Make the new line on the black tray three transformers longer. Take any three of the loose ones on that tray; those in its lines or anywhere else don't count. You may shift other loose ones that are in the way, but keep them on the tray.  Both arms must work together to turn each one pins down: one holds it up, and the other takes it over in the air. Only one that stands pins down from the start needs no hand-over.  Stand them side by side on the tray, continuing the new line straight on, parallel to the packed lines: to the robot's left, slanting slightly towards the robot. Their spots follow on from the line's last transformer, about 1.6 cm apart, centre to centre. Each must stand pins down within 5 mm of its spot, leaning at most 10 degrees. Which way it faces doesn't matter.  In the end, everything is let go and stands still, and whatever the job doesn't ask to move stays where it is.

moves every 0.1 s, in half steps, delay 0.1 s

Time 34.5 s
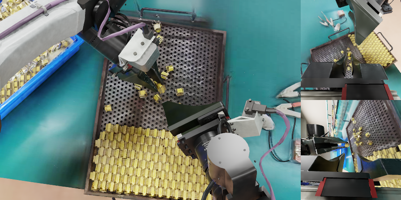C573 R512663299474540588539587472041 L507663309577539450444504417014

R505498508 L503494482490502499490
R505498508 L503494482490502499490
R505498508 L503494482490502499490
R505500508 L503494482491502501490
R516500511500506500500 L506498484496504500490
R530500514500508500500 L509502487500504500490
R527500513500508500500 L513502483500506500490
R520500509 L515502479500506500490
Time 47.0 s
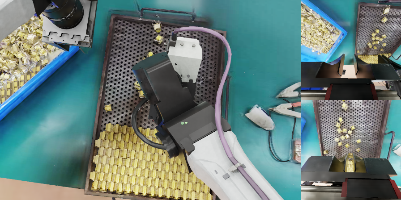C573 R509674306500580559599508489016 L466657328503597524599501485033

R504516469487496491490
R504516469487498491490
R504516469487498491490
R504516469487498491490
R507516470488498493490
R507516470487498491490
R507516474488498493490
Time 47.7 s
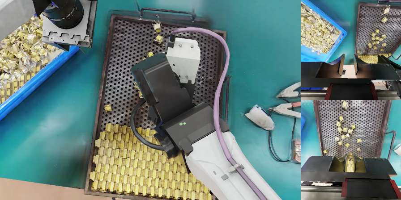C573 R509674305500581559599508490016 L466657328503597524599501485033

R507514474488498493490
R507514477490498495490
R507514477490498495490
R505512478490498495490
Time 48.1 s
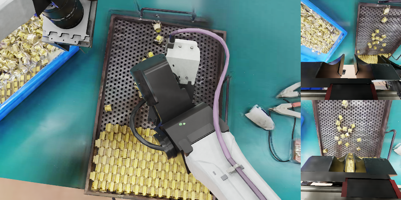C573 R509675305500581558599507490016 L466657328503597524599501485033

R505512478490498495490
R505512478491498494490
R506514480491498494490
R506514480491498494490
R506512480492498495490
R505514478491498494490
R505512478491498494490
R503508479492498495490
R504508481492498495490
R506510480491498494490
R506510480491498494490
R506510480491498494490
R504508481492498495490
R504510481492498495490
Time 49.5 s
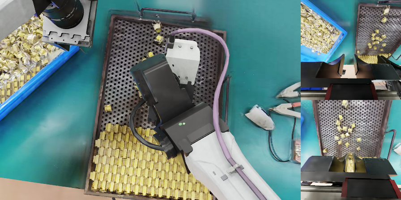C573 R509675304500582558599507490016 L466657329503597524599501485033

R504508483492498495490
R504508483492498495490
R504508483493498497490
R502508485493498497490
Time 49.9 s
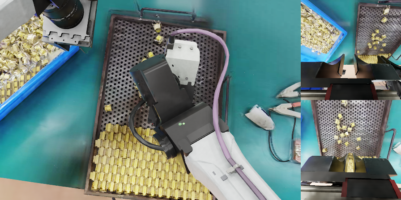C573 R509675304500582557599507490016 L466657329503597524599501485033

R502508485493498497490
R502508485493498497490
R502508485493498497490
R503508486493498497490
R503506486495500496490
R501506490
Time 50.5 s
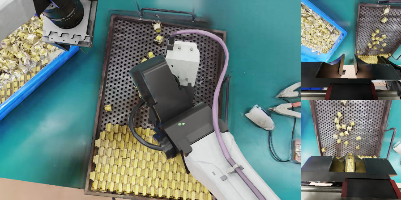C573 R509675303501583556599506490016 L466657329503597524599501485033

R500504493
R501504494
R503504498
R503502498
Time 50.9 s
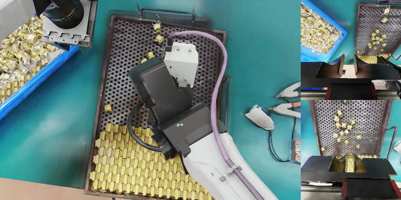C573 R509675302501583555599505490016 L466657329503597524599501485033

R503504498
R503504498
R503504498
R503502498
R503502498
R507506500
R510510505
R510510505
R509516504496502498490
R511522502
R510524501495502496490
R512526500493502497490
R512526500493502497490
R512526500493502497490
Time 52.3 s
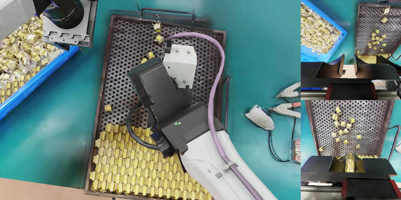C573 R509678302502584554599504490016 L466657329503597524599501485033

R509524499495502496490
R509524499495502496490
R511524498495502496490
R512526500493502497490
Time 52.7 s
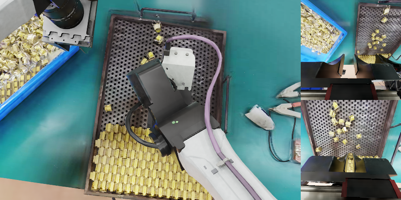C573 R509681302503586552599502490016 L466657329503597524599501485033

R513524499493502497490
R513526499493502497490
R512526497493502497490
R510526496493502497490
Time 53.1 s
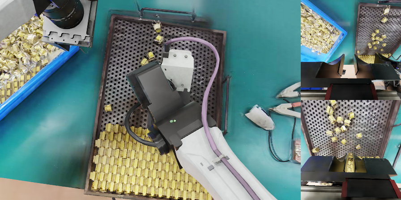C573 R509684301504586550600501490016 L466657329503597524599501485033

R510526496493502497490
R511526495493502497490
R513530494493502497490
R513536491492502495490
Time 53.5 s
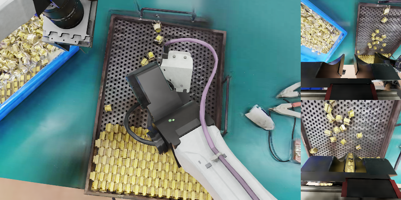C573 R510685301505587549600500490016 L466657329503597524599501485033

R513540491491502494490
R500500500500500500490
R500500500
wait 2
R502502499500500500514 L500500500500500500476
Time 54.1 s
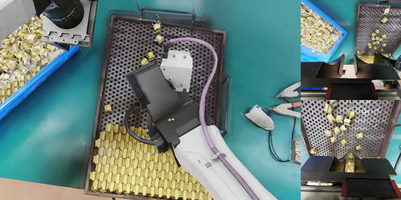C573 R509685302505587549600500490016 L466657329503597524599501485033

R502502499500500500511 L500500500500500500476
R502502499500500500509 L500500500500500500485
hold
hold
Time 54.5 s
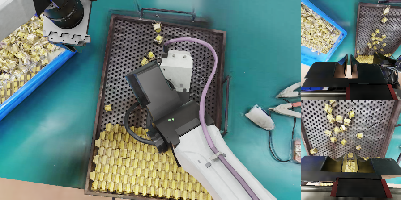C573 R509685302505587549600500490026 L466657329503597524599501485009

hold
R502500499
R502498499
R499482503504500502500
R499466506508500505500
R490436514514502515500
R483408522522504527500
R504380533528514551500 L526510493496482490500
R528364544533524571500 L554520484492462484500
R586372538533538586500 L588540467484450479500
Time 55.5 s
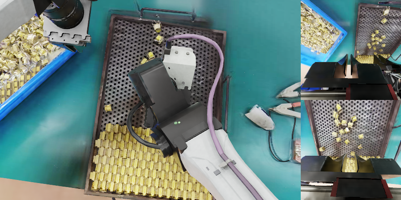C573 R509678302497584554599511489026 L467657329503597524599499490009

R624384535532546591500 L620556450476448477500
R637392507533544593500 L633562437472446478500
R628388492540538593500 L636562430470442479500
R609382466547530589500 L630556429471438481500
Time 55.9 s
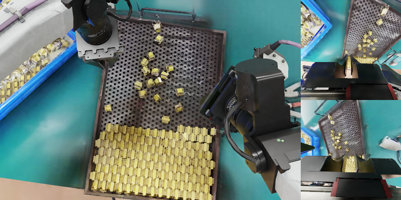C573 R534667303484575565581547465026 L482667322504599516599494513009

R600378453554526584500 L629552427470436483500
R598400430551526569500 L619552422473446487500
R601426412547526558500 L608554417474458493500
R558442439536514538500 L576532440481472493500
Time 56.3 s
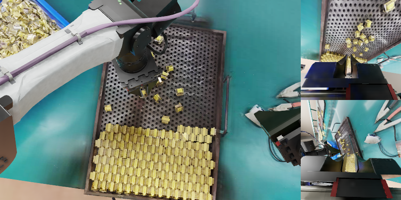C573 R556659292478556580549577459026 L499678311504600505592494539009

R515446476530502521500 L545510467487482494500
R484446505525492510500 L524492489493488493500
R482454505520492506500 L515486498495492492500
R485462502518492505500 L511488495496496493500
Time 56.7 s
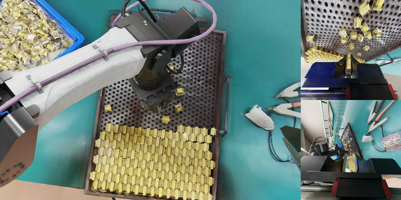C573 R563656286479548585537584461026 L506682305504600501589496546009

R487464501517494504500 L510488494494498494500
R487464501518494503500 L508488495494498494500
R488466500515494502500 L508488495494498494500
R488466500515494502500 L508488495494498494500
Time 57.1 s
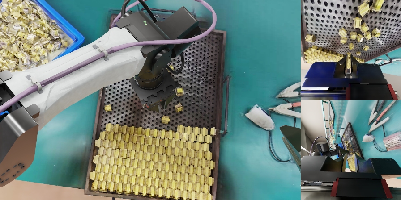C573 R563656286478547585536585462026 L506682305505600501588496547009

R488468500515494502500 L508488495494498494500
R488468500515494502500 L508488495494498494500
R488468500515494502500 L508488495494498494500
R488468500515494502500 L506490494495500496500
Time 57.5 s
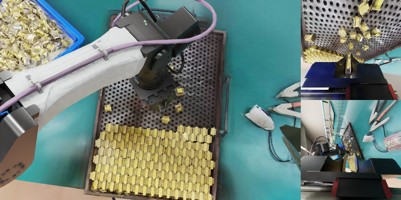C573 R563656286478547586536585462026 L507682305506600501588495547009

R488468500515494502500 L501494494
R490472499513496501500 L497496495
R493480500510496501500 L495498496
R496490500 L495498496
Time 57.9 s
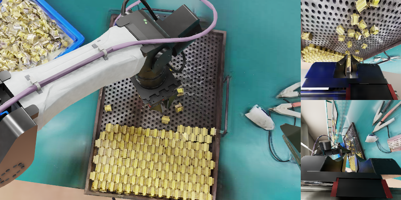C573 R562652286477542587537587468026 L508681305508600500588493547009

L495498496
L495498496
L495498496
L495498496
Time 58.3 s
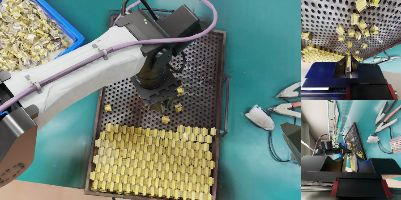C573 R561652287476541588537588469026 L508681305508600500588493547009

L495498496
L495498496
L495498496
L495498496
L493504500498504501500
L491510501499508503500
L490514504499510503500
L489520502498510504500
L490524499496508505500
L491522501498506504500
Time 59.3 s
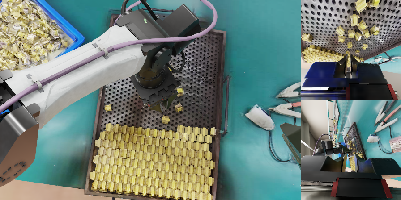C573 R561652287476541588537588469026 L507682305507600499589494546009

L492520498498506504500
L492520498498506504500
L492520498498506504500
L492524498496506505500
